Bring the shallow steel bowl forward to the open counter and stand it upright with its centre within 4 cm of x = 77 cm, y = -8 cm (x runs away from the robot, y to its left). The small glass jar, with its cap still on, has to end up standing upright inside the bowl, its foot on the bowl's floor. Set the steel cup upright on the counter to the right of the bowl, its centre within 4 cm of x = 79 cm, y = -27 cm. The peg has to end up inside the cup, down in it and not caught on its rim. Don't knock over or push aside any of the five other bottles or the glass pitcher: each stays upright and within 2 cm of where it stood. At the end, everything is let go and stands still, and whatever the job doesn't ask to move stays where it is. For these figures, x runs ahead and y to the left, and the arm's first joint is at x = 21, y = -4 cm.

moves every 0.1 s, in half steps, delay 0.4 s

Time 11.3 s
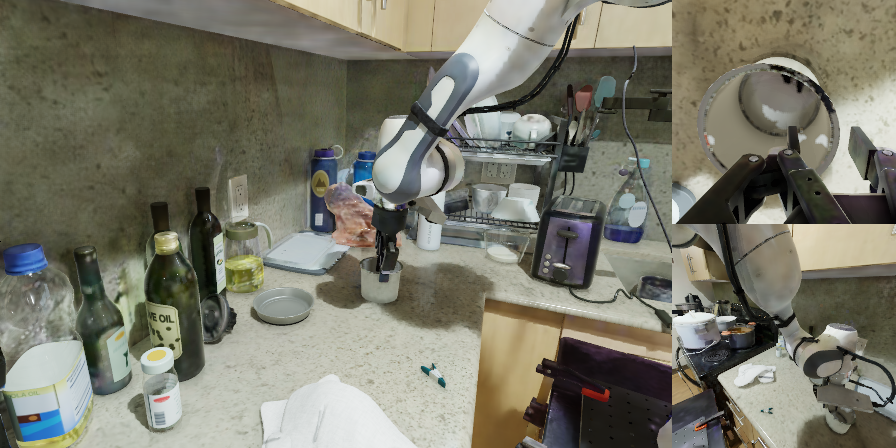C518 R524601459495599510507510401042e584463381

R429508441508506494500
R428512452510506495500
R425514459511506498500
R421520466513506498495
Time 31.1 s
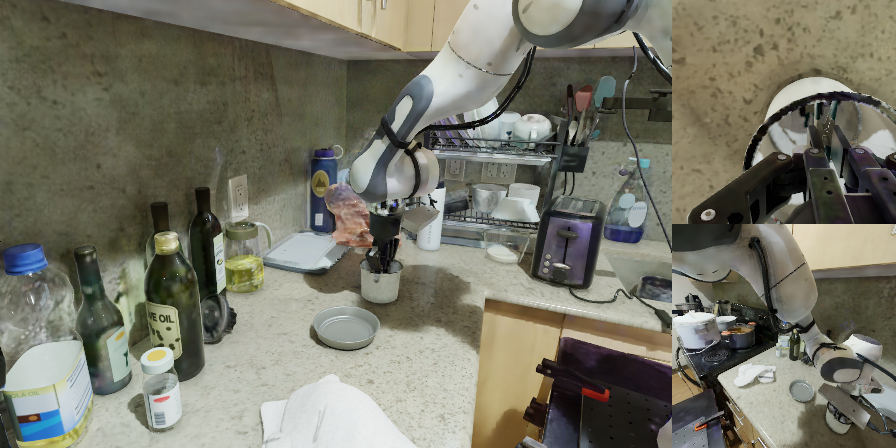C518 R526611468500600500448500415013e572474386

hold
hold
hold
hold
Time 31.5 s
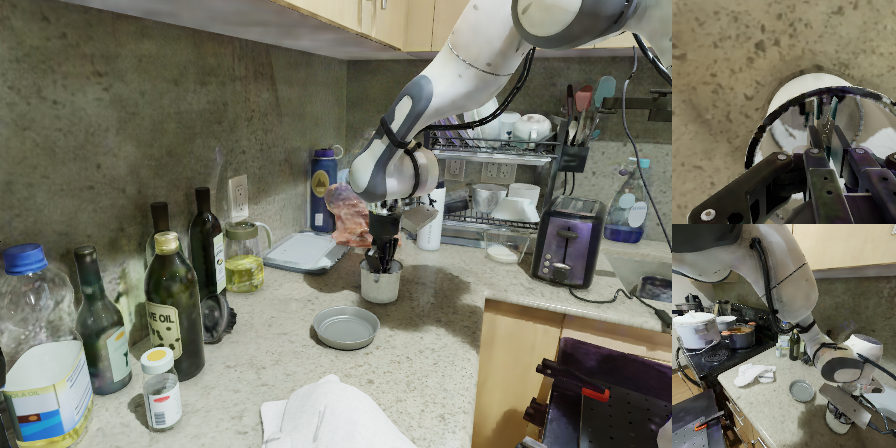C518 R525611469500600500448500415013e572474386

R501498498500500500514
R501500498500500500512
R501498498500500500512
hold
R501462496
R501428496
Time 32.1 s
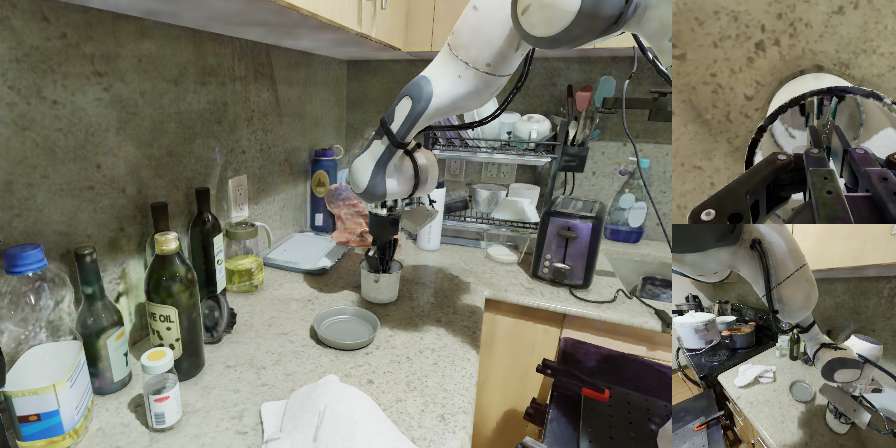C518 R525611469500600500448500415016e572475386

R502396494
R508374490
R503380467
R495396447499502497500
